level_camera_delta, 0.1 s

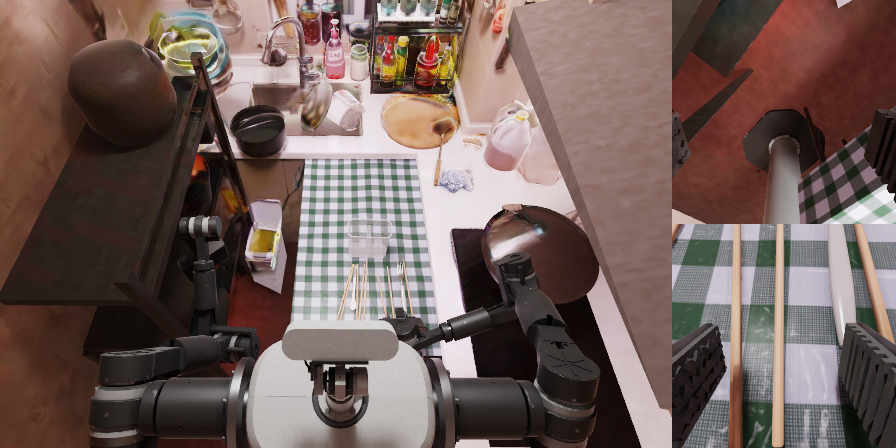R 194 1320 505, -2 71 70, 100 0 3, 51. L -420 1212 613, 0 100 1, 76 -1 65, 80. Camera 1359, -1 83 56, 100 1 0

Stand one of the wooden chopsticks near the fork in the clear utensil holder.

R500505500500499500489
